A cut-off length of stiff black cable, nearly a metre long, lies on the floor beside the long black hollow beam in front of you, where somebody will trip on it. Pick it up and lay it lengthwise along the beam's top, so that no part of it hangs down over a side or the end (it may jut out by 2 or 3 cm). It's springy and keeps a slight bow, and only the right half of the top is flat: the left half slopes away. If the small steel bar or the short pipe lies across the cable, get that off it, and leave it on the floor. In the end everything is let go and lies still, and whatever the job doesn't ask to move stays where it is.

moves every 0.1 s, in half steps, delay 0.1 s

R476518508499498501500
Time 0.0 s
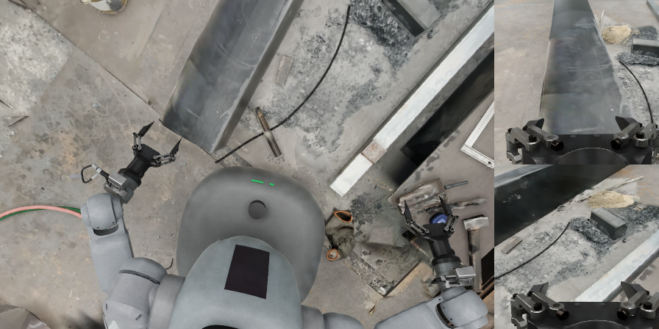C599 R612737192490565576599499514097e553710075 L421737244540559570587500450096e399702100

R454534518496496502500
R460524514e499484483
R458524516497496503500e503482481
R450538516493494502500
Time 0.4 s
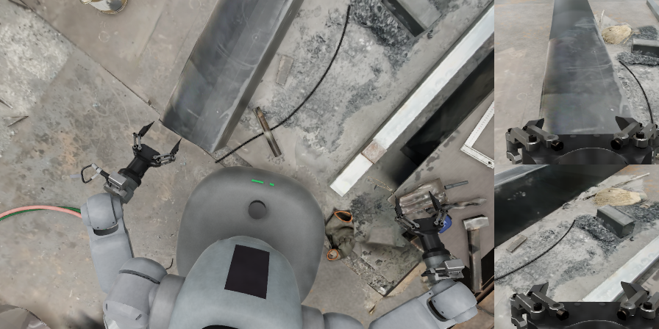C599 R606742195489566575599500515097e552710074 L421737244540559570587500450096e399702100

R440540521493494505500
R440538521494494503493
R440540524494494503493
R437540524496494504495
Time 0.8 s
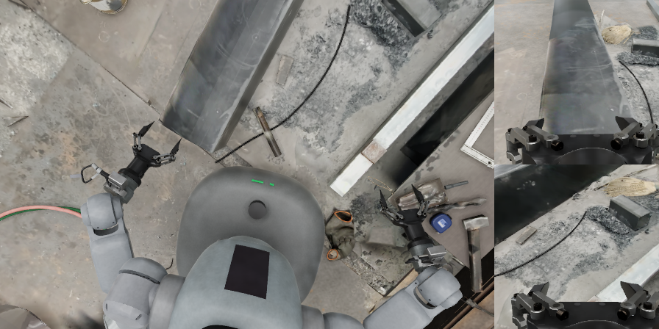C599 R596750199485569571598502519094e551709073 L421737244540559570587500450096e399702100

R437540524496494504500
R437542524494494503500e500502503
R437540524494494503500e503502503
R436540523493494505495
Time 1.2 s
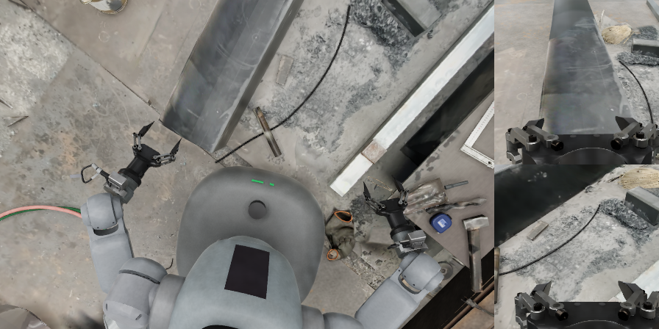C599 R584758203482571568598505522090e550711074 L421737244540559570587500450096e399702100

R436540523495494506495
R436540523496494504500
R437544521494494503500
R437544521493494505500
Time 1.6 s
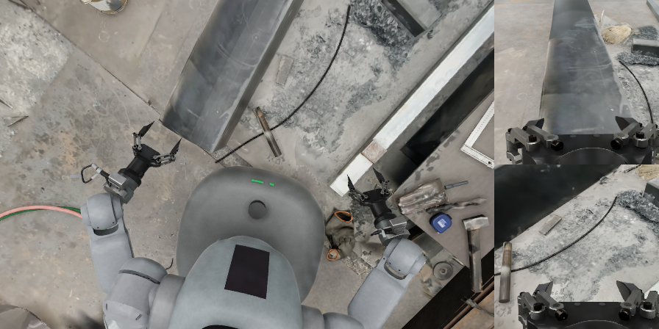C599 R573766208477573564596508525086e549713076 L421737244540559570587500450096e399702100

R439542522493494505500
R439542522494496503495
R437542521496496504495
R436544520495494506500e504514520
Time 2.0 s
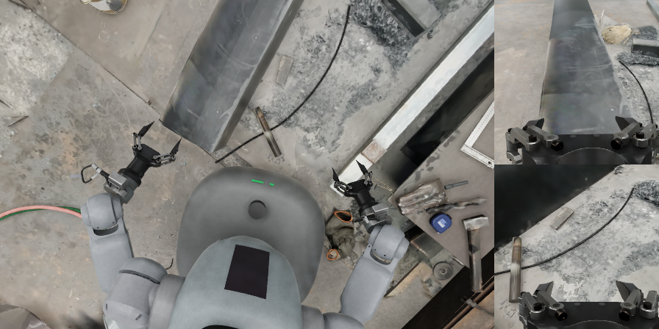C599 R561774212474575560595510528083e549716080 L421737244540559570587500450096e399702100

R440544521493494505500e509514522
R439544520494494503500
R439544520494494503500
R436544520493494505494
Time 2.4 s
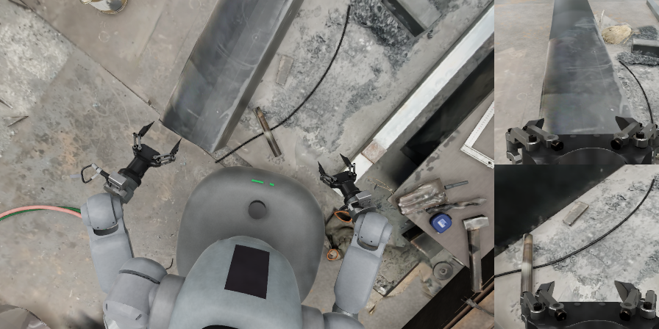C599 R550783216470577557594514531081e549719085 L421737244540559570587500450096e399702100

R439544522493496505494
R437544521493496505500
R439544520493494505500
R439544520494494503500
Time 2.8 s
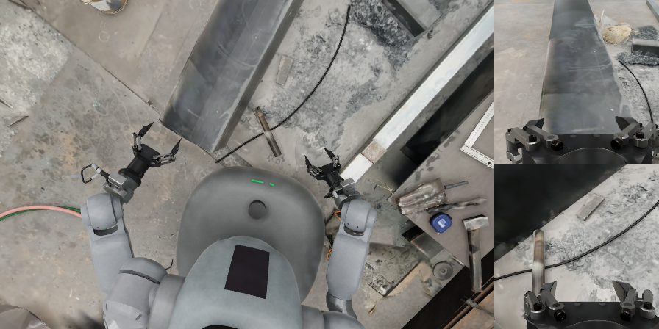C599 R538791221466579552593517533076e546723091 L421737244540559570587500450096e399702100

R439544520494496503500
R436544520493494505495e500516535
R437544521493494505495e506516538
R441546517493494502500
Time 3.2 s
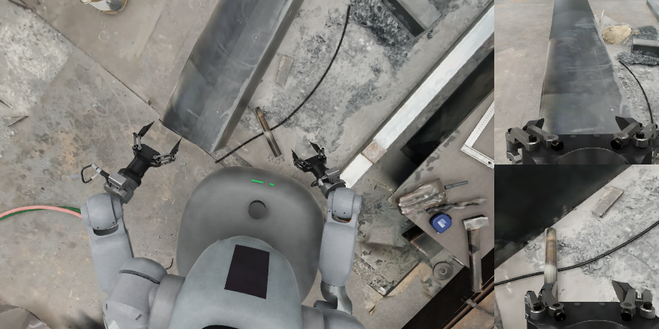C599 R526799226463580548591521536073e544727098 L421737244540559570587500450096e399702100

R438546517492494503500
R437544518493494505500
R440538521495496506500e497514538
R461528510e514506523
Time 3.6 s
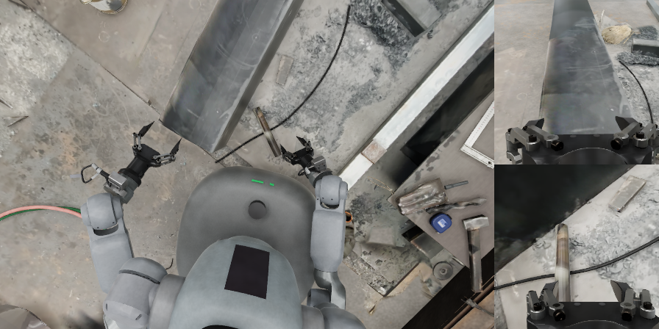C599 R515808230460581543589524538071e541731106 L421737244540559570587500450096e399702100

R473524505497496500495
R473524505497498500495
R472520510496498502500
R475516507
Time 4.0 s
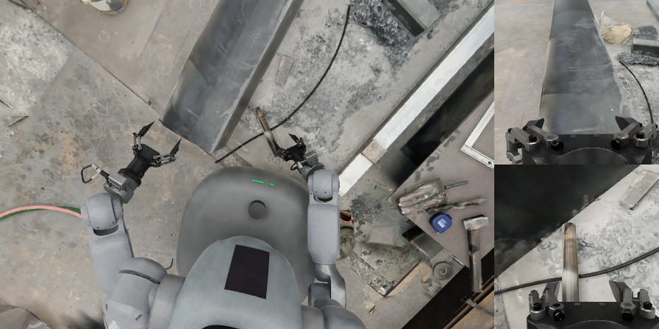C599 R509813232458581541588526539067e542732110 L421737244540559570587500450096e399702100

R480514507e515502516
R483512504499498501500e522502512
R492512500
R493510502
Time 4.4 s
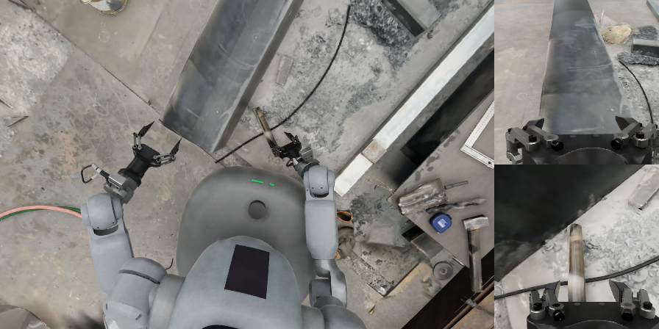C599 R505815233457581540588527540067e543733113 L421737244540559570587500450096e399702100

R490508502
R490506502499498499500
R490506502e515500511
R492506503e519500509
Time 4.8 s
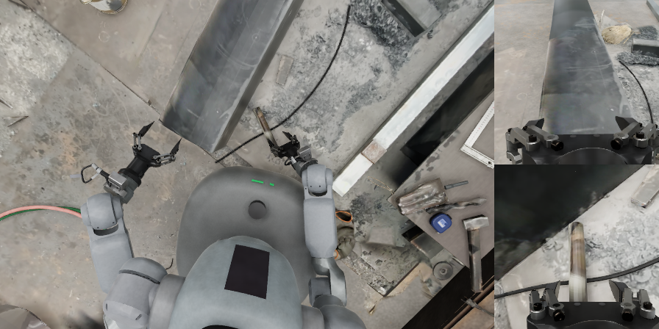C599 R504816234457581539587527540067e543733114 L421737244540559570587500450096e399702100

R499508499
R503504497
hold
hold
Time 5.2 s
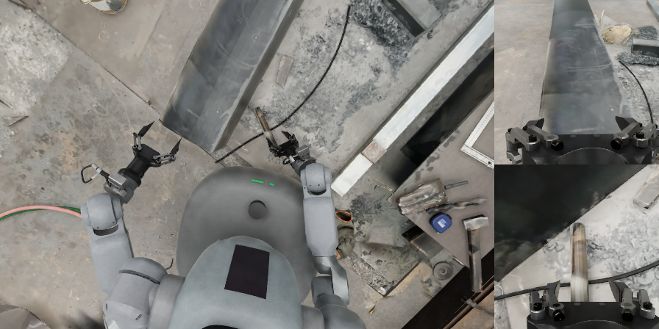C599 R503817234457582539587527541067e545733115 L421737244540559570587500450096e399702100

hold
hold
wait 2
R485520505497500500500
R474536511496500499500
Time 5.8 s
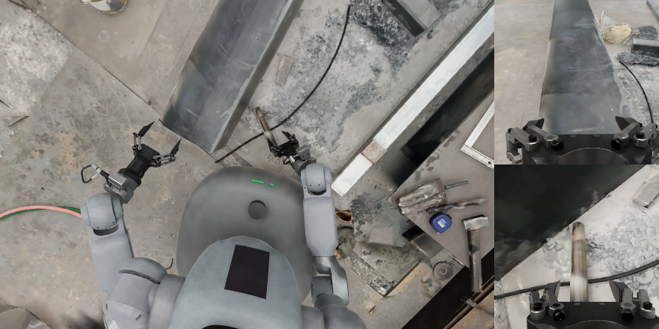C599 R503817234457582538587527541067e544733115 L421737244540559570587500450096e399702100

R476528508
R479526508497500500492e508504524
R482530511497500500492e515502528
R489526506497498497494
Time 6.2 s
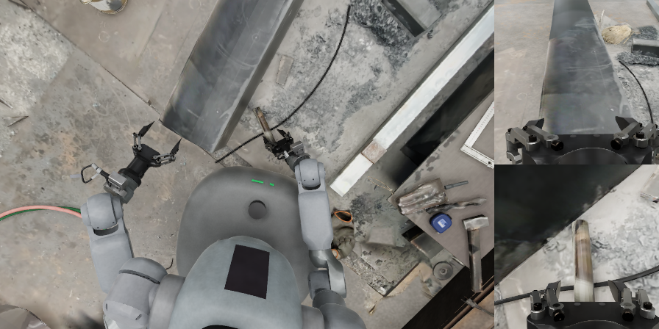C599 R498823236457583537588528539062e542734120 L421737244540559570587500450096e399702100

R490524502499500499495
R489520506
R489518506e518500519
R495512506e528498517
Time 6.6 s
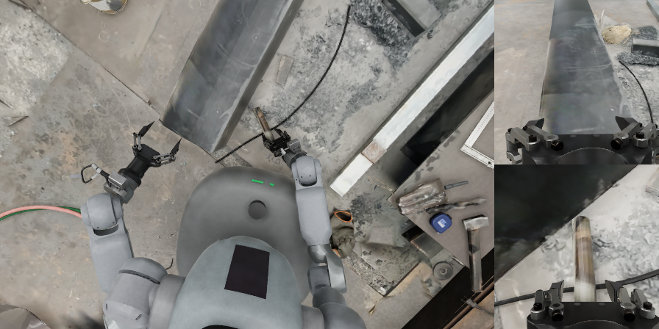C599 R496827237457583536588528539056e542735123 L421737244540559570587500450096e399702100

R501512501
R499514501
R496510504
R495510506e522498517
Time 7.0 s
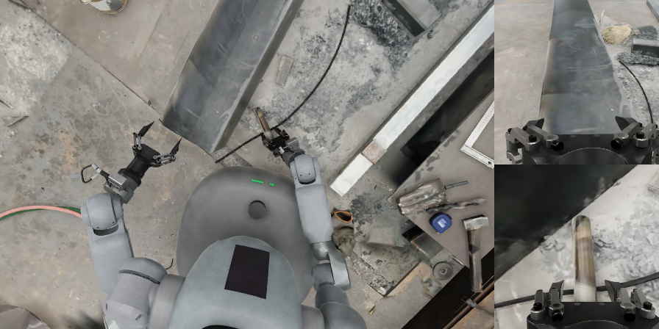C599 R495829238458583536588528539056e546734126 L421737244540559570587500450096e399702100

R496510504e528498517
R503512500
R501510499500498497460
R501504501500498497460
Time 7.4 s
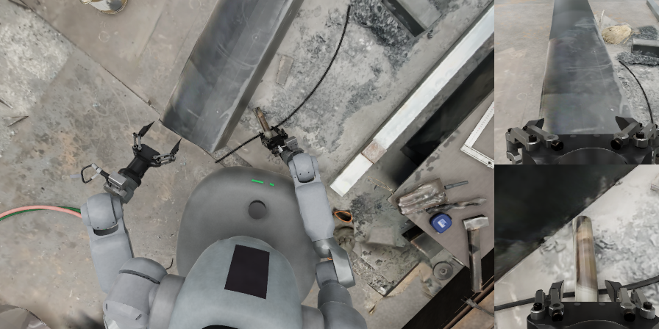C599 R494830239457583536588528539050e548734128 L421737244540559570587500450096e399702100

R501500501501500499460
R500500500500500500470
R500500500500500500469
R500500500500500500469
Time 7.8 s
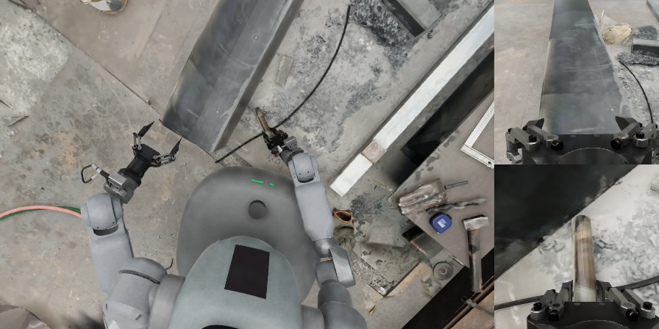C599 R494831239458583536588527539031e548734128 L421737244540559570587500450096e399702100

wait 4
R516480501501504501490
R530460500506508503490
R554448506509514502490
R568446511510516501490e538486459
R568462511507526495490e521490459
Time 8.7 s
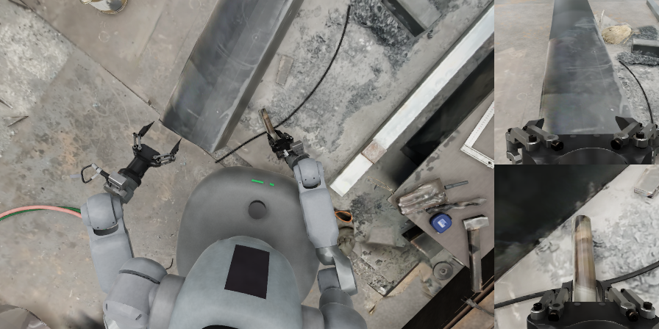C599 R501825237459582540590528534031e550733122 L421737244540559570587500450096e399702100

R561478510504532490490
R553486505502532491490
R560486509504532493490
R546488512504522496490e505496486
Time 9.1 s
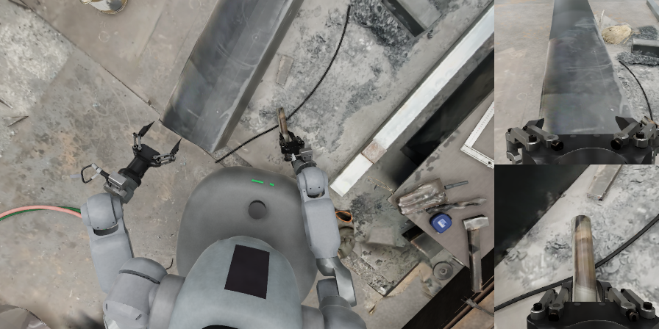C599 R515823237475584548597521514031e549732114 L421737244540559570587500450096e399702100

R547490511504522496490e512496490
R563492509504524490490
R548492506504520493490
R544492508504522496490
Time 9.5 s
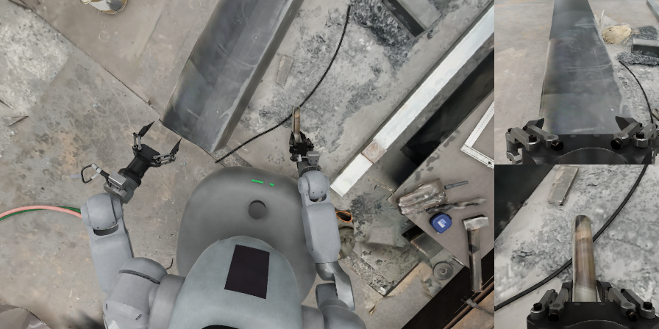C599 R526823237488585552599516498031e548731110 L421737244540559570587500450096e399702100

R560490512504530493490e500498494
R547492508503522494490e523498502
R534496507504518493490
R536500508504528490490
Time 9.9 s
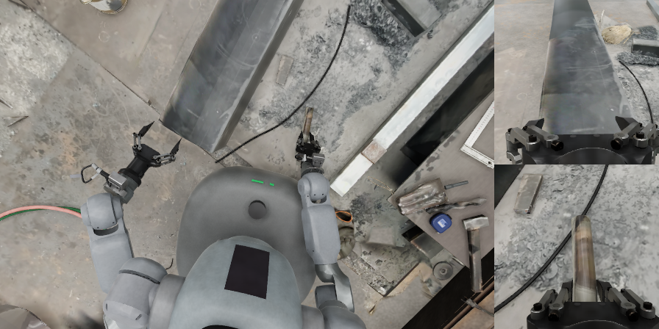C599 R536823237500584554598512481031e547731110 L421737244540559570587500450096e399702100

R541514505497524494490
R534520504492512500490e527504527
R536512508493506499490e551500528
R533510508496502496490
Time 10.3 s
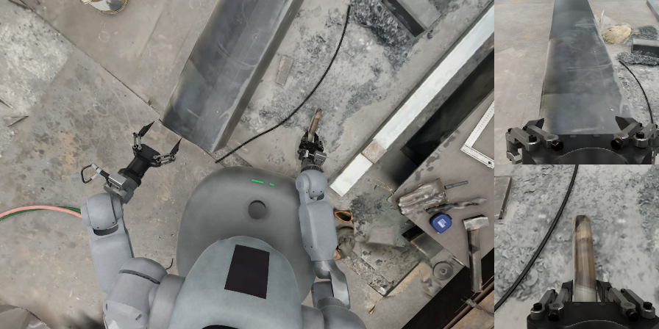C599 R542826237509586550594509468031e546732112 L421737244540559570587500450096e399702100

R519516503496502499490
R516516504496502499490e531498523
R513508507496502499490e541496524
R514504508
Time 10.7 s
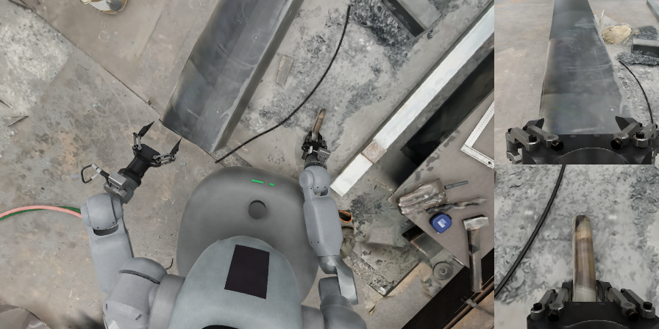C599 R546830236510588546594507466031e551732116 L421737244540559570587500450096e399702100

R512506505499500499490
R507506504
R507504507499502499490e532496521
R506504508e539494525
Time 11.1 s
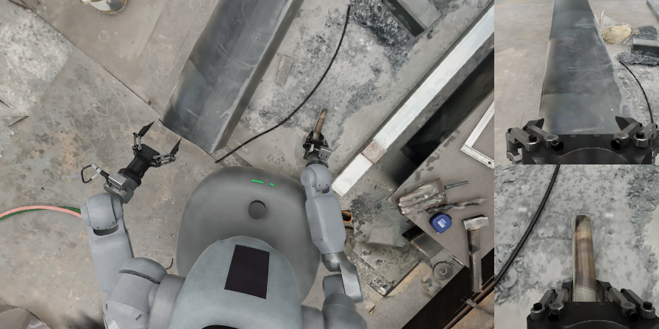C599 R547832236510589544594506465031e555732118 L421737244540559570587500450096e399702100

R510504507497500497490
R507504501
R506504500
R506504497e514496505
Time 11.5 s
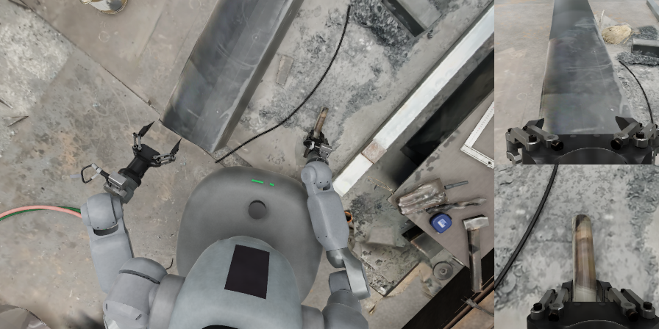C599 R547832238511590543593506465031e559731122 L421737244540559570587500450096e399702100

R506504497e514496505
R506504497
R506502497
R504502496
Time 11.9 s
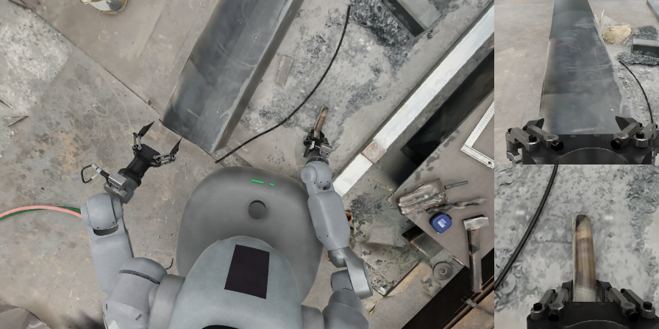C599 R548832238511590543593506465031e560731122 L421737244540559570587500450096e399703100

R503502497
R503502497
R503502497
R503502497
R503502497
R503502497
R503502497
R503502497
R503502497
R503502497500500500514 L528508502497502503495
R503502497500500500513 L558516502496504504495
R503502497499500499511 L555506502497506500500e462486509
R496496504500500500518e523494510 L552508502497506500492e450482513
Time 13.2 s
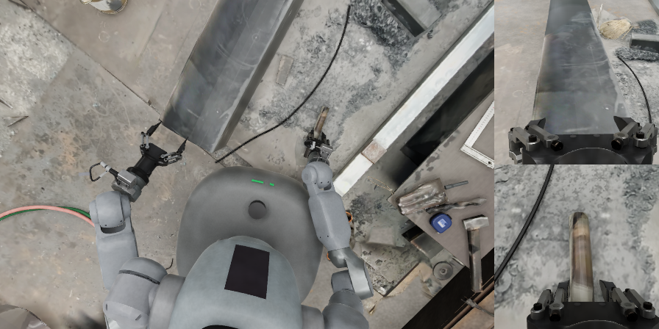C599 R549833237512590542593505464042e561731122 L427739244540561568586500450092e398703102

R495496506501500501515e529492513 L561520499495506506492
R502496504501498499511 L579518499494508503494
R498480490504500498500 L581512504494508503491e353440574
R495462482507500498500 L578520498493508505492e325422611
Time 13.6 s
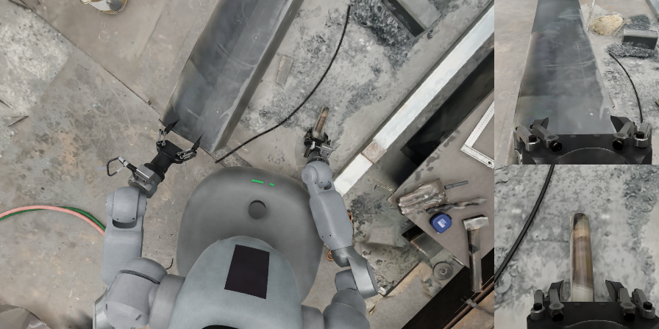C599 R549832237512589543593505464057e564730123 L439742246540564566585501447083e387700108

R496454478507500498500 L580528489490510507494e358440631
R501468490e532486486 L555518488494508503500
R505460486506500500500e539480481 L552512496497508503492
R512444475507500498500 L562518500496506504492e453496620
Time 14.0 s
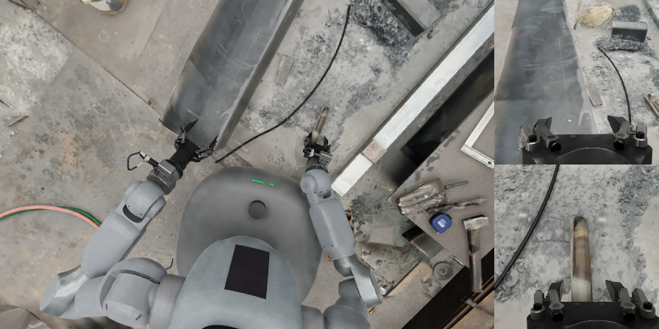C599 R548825234513588546593505465058e567728117 L451746245541568561583501444075e362691129

R511436467507502498500 L575520501493508505495e454498648
R508456483 L547516497494506503500
R514456485506498500505 L545514498496506504492
R525446479507496498505 L559520500495506506492e502516610
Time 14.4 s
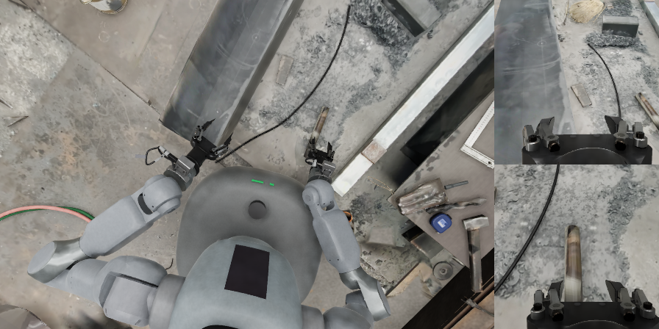C599 R551815229514585550593505465058e572723109 L463748246541571557581501441068e357691150

R533438473508496497500 L571520503496508504494
R519458485507496498500 L545516501497506503500
R521460484e548462487 L545518498494504503492e519512580
R529450478504498498500e553454481 L558522502493504505492e531516602
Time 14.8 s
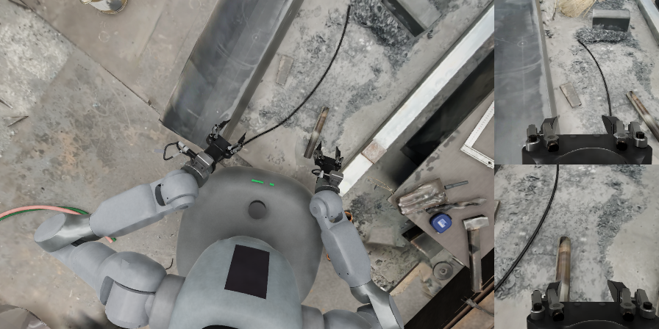C599 R556805225515583554595505468062e579717103 L474752246542573554579501438060e359696169

R539440476506496497500 L570522504495508506494
R523462481 L545516501497506503500
R525460485503498500505 L543522501496504504490
R526450478504498501505 L554532503495506506490e546512577
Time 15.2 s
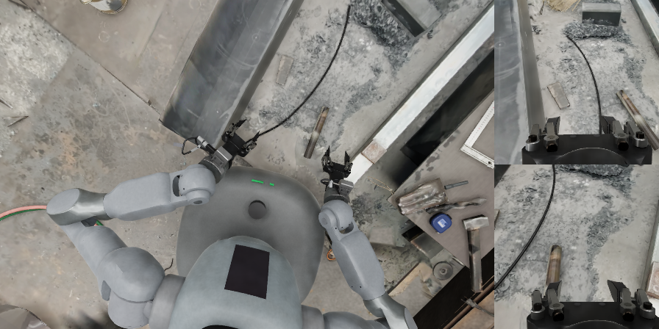C599 R562796221515581557595504470063e587708098 L485755246541576550576501435052e366700186

R534440474504498498500 L568532506495508506493e558512588
R523460483 L538526505496504504500
R523460483504498498500 L537530504495506506488
R529452478506498500500 L545542504492508506488e548506555
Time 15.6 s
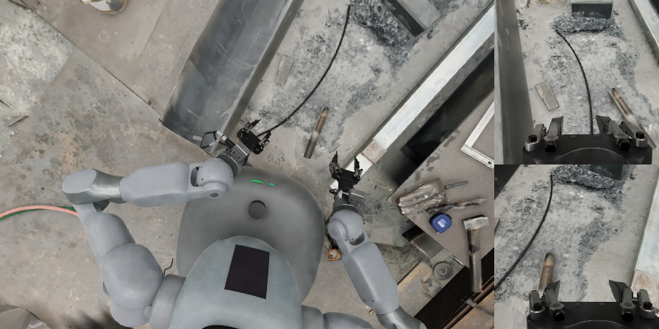C599 R568786218515579560596503472067e594698094 L496761247541579545573501432042e375702199

R536444473504496498500 L557546506492508506492
R523462483e529446489 L533534506495504506500
R523462483503498500500e526442489 L529540504496502504500e537498539
R527452476504500501500 L534552507497500506500e543498542
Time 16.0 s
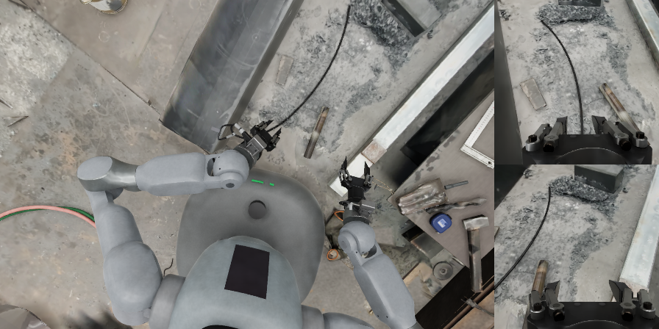C599 R574777214515576563597502474067e601685091 L505768247540583539571500429033e385704207

R536440476504498498500 L541564505497500506500
R522460488 L524544503
R524460489501496499506 L514548505496500504500e528494526
R529452478503498500506 L521560506e535492532
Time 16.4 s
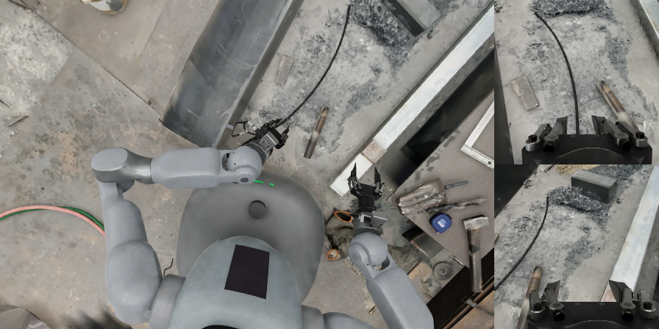C599 R580767210515574565597502476068e607669090 L512777248538584538570500429033e393706212

R535440480504496498505e497416470 L526570507497500506500
R524456495e480466460 L512550505
R532454492506504500500 L509550505497500503500
R530448482506500500500 L507564507497500503500e531490526
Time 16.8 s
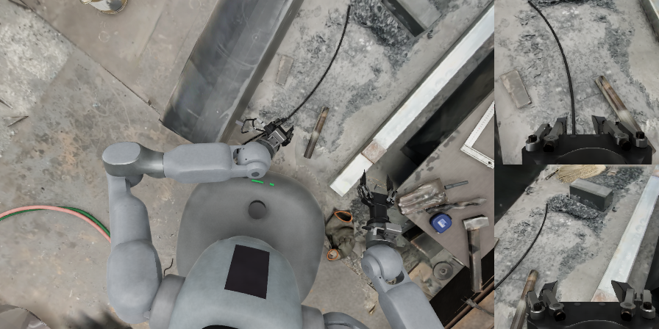C599 R586758206514573567598501479073e606656084 L516788249536586536570500429033e399706216

R540440477507502501500 L509578505496500504500e539492528
R529458489507504501500 L503550508
R528460487506504500500 L499552507497500506500
R525452482506500503500 L500564506e532504510
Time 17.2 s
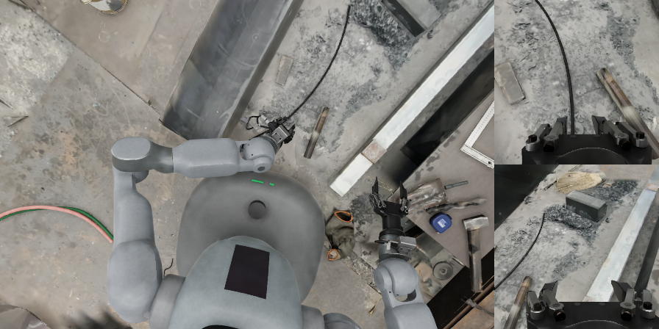C599 R592748202514570570598499481073e596651071 L518800250535587534570500429033e405705220

R535444480507502501500 L500572506497500506500e534504510
R526460489504504501500 L493554507497500506500
R507482498 L499540507
R495496506e496508496 L497540506
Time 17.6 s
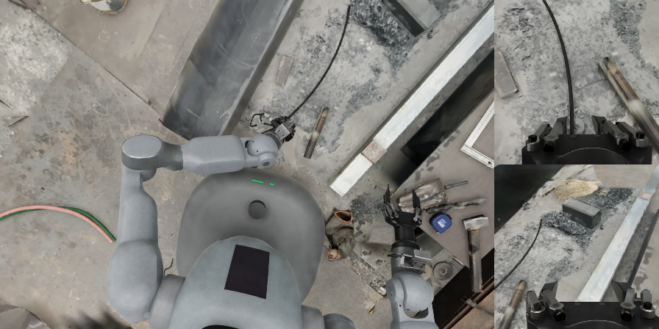C599 R598740198515569571598498482073e587647063 L519811251533589532570500429033e410706221

R490502505503502506500 L497540500499500504500
R490502505503502506500 L497534500e523496510
R490504505503502506500 L500526503e519492512
R490504505 L497520506
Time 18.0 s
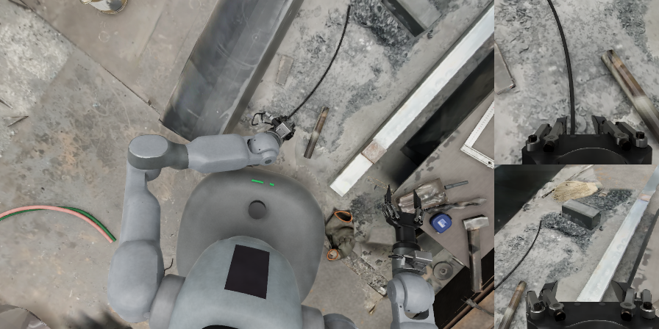C599 R598739198514568572598498482073e586648063 L519817251532589532570500429033e414707221

R494502503 L499516501
L500514500499500501500
L499514499
L499512499
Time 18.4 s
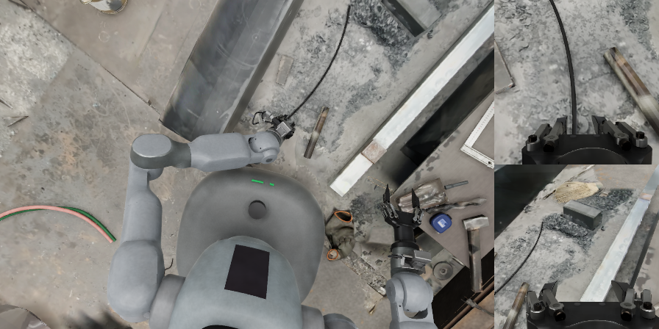C599 R597740199514568572598500481073e586648063 L519820252531590532570500429033e415707222

L499514499e510494509
L501512499e512492511
L499506501
hold
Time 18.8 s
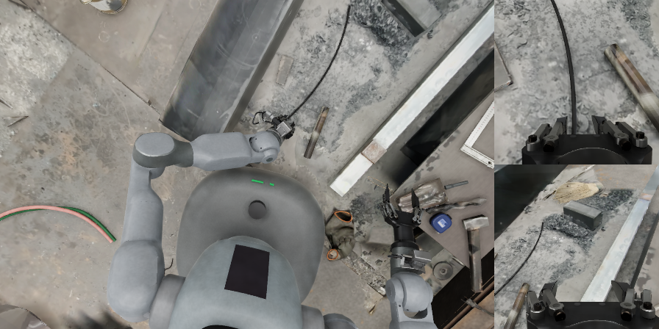C599 R597740199514568572598500481073e586648063 L519822252531590531570500429033e417707222

hold
hold
L503520508
L509538517499498501500
L502532515
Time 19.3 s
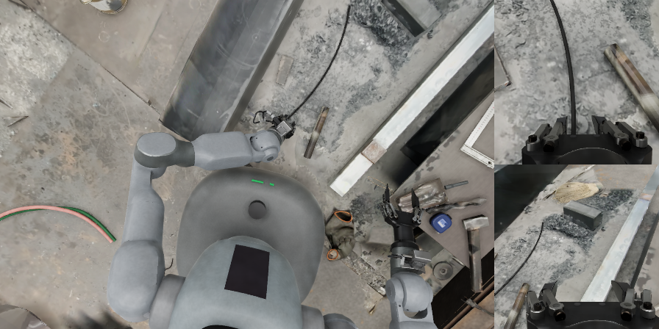C599 R597740199514568572598500481073e586648063 L520824252531590531570500429033e419707222

L500528511500498500493
L503530511500498500493
L500526508501500501495
L502520507
